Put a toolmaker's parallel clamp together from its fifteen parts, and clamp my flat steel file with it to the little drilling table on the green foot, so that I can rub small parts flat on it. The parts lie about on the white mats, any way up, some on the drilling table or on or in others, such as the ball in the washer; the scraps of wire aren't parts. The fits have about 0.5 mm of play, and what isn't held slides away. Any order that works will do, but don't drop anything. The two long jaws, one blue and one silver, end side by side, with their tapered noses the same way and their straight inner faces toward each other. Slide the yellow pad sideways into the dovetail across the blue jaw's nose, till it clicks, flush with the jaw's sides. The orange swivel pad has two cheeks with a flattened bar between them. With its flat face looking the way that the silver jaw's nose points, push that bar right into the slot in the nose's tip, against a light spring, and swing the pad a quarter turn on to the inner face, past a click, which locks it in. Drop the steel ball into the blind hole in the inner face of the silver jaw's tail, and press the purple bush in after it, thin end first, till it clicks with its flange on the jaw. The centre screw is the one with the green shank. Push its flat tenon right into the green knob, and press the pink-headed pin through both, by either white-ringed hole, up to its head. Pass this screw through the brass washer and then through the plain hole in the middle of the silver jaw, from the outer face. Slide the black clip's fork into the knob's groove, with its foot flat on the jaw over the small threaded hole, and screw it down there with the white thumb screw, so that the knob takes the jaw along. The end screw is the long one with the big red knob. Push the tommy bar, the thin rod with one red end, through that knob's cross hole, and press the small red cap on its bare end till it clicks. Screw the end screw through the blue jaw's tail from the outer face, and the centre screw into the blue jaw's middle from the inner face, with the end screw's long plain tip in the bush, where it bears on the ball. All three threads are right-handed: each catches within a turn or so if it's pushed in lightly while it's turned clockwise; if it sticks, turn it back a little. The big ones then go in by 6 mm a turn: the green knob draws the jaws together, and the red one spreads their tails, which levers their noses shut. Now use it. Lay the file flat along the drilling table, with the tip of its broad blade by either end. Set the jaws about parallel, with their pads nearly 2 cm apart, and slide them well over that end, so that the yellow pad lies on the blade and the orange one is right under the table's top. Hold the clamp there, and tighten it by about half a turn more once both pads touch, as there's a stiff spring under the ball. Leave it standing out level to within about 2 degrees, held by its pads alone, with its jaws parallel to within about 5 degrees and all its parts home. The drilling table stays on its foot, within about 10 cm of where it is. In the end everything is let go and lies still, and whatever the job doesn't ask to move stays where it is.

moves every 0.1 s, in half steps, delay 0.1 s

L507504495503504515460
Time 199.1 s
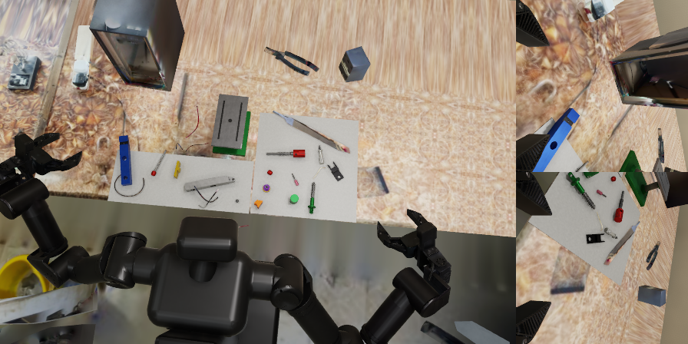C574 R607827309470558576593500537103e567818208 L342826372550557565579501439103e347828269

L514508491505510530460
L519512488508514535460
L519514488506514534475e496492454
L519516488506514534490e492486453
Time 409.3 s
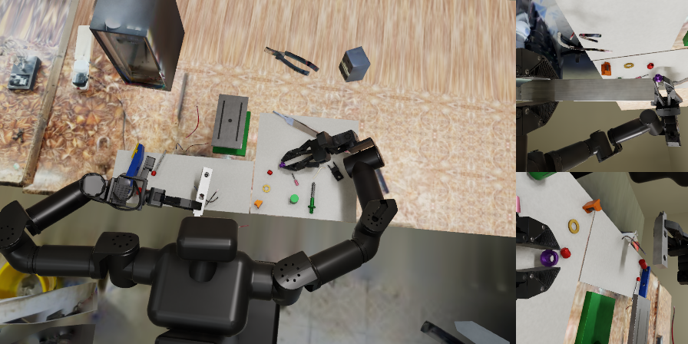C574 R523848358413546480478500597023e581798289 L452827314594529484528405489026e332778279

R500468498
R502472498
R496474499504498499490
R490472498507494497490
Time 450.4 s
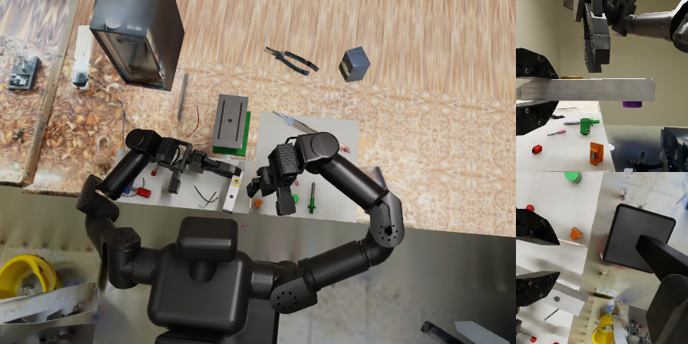C574 R498813322467594489407465485035e582758285 L485821341596507471492600498026e368827313

R525508491501490515500
R525508491501490513500
R523508491501490513500
R518506494502492511500
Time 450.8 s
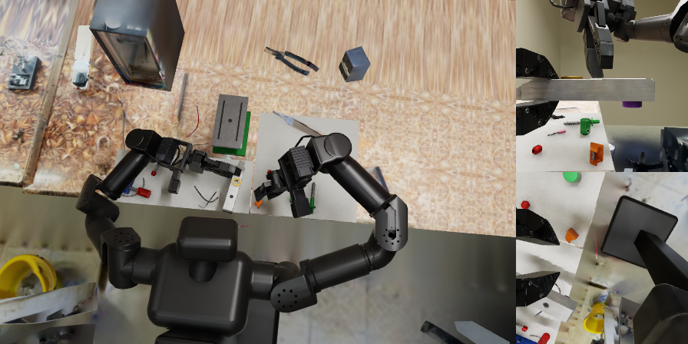C574 R503815319459590486413457477035e585763283 L485821341596507471492600498026e368827313

R520506494502494511500
R522506493503496513500
R527508492503496513500
R527508492503496513500
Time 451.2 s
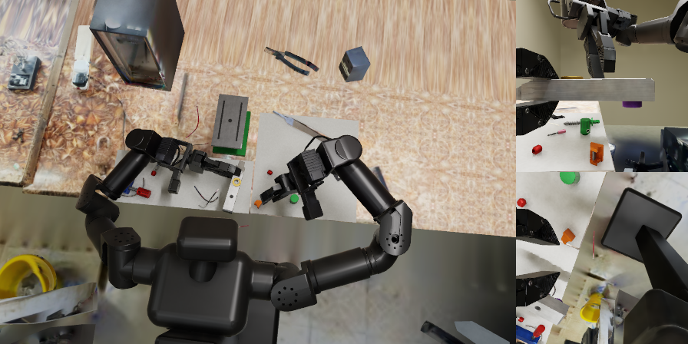C574 R507817317453587485418451471035e587767280 L485821341596507471492600498026e368827313

R525510491502496511500
R523508491502496511500e510532484
R522508493504500511500e511532478
R524510493504504511500
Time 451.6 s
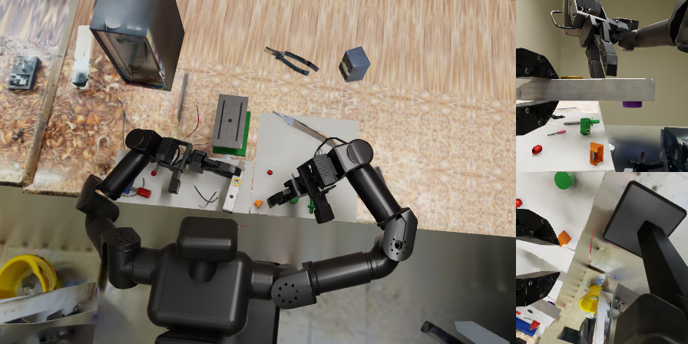C574 R512819315447584485423445467035e589772275 L485821341596507471492600498026e368827313

R527510492504504509500
R526510494504504509500
R526510494504504509500
R526510494502506509500
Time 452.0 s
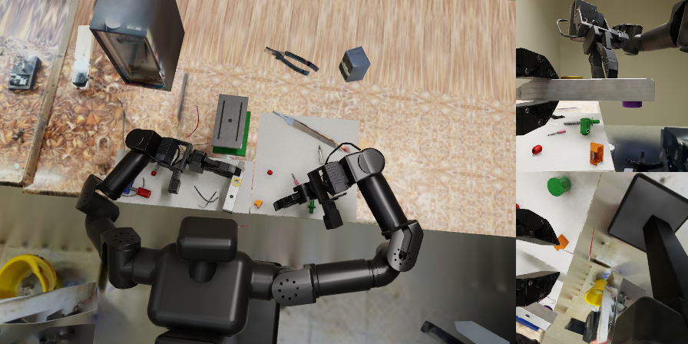C574 R517821313442580488426441467035e592776269 L485821341596507471492600498026e368827313

R527510492502506509500
R524508493505504507500
R524508495505508503500
R524508495504512501500
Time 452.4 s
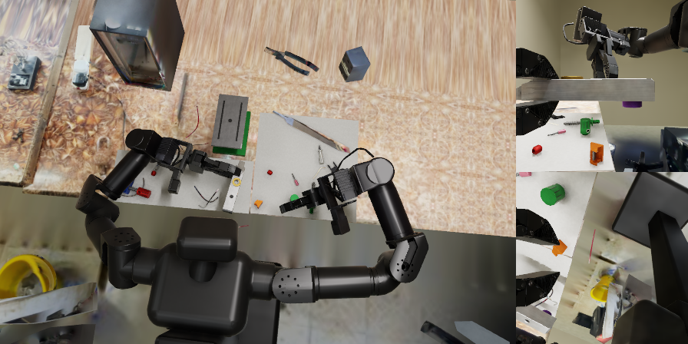C574 R521824312437578492428438468035e593778262 L485821341596507471492600498026e368827313

R526510494504514501500
R526512494506514501500
R527512492506516501500
R518506494504512501500
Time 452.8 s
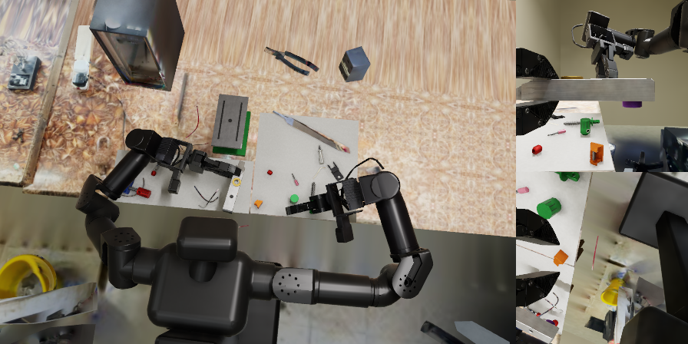C574 R526826311437577500425439473035e594778253 L485821341596507471492600498026e368827313

R519508496503514497500
R523512497504518493500
R526514494504520491500
R520512494504516493500
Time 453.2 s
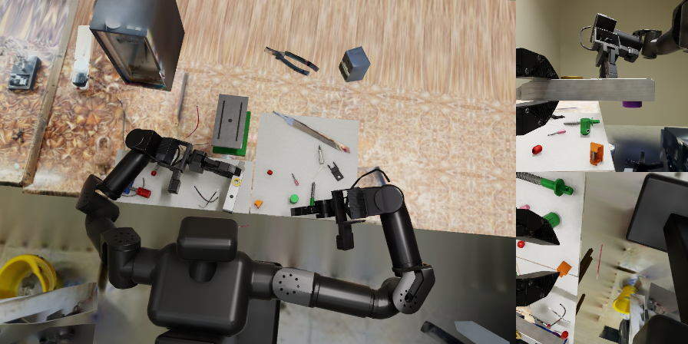C574 R531829310440579509421442481035e593779244 L485821341596507471492600498026e368827313

R521512497502516490500
R525516498502520484500
R523514497502520484500e488480454
R521514497502518482500e489476460
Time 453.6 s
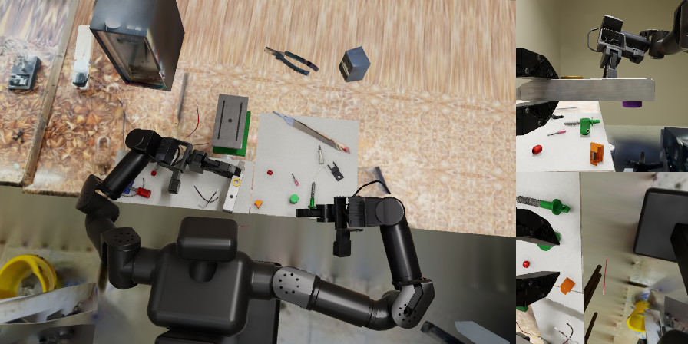C574 R535832310449584518414450490035e592778235 L485821341596507471492600498026e368827313

R521516497499518479500
R519514496498516481500
R517512498498512481500
R515512499496510481500
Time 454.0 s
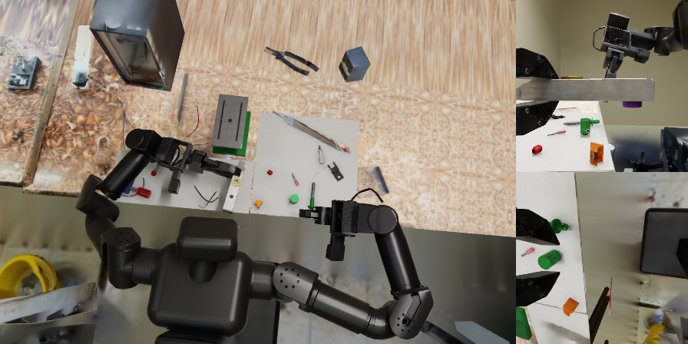C574 R540835310464590523407462502035e591775230 L485821341596507471492600498026e368827313

R512510501496510483500
R510508502497508487500
R508508502497504487500
R508508502495504487500
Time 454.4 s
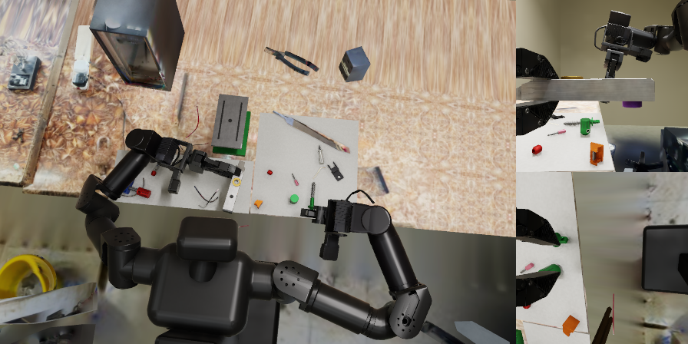C574 R543837310476594523404474509035e591774230 L485821341596507471492600498026e368827313

R503506503495502487500
R503506503496502489500
R503506503498502491500
R506504501498502491500
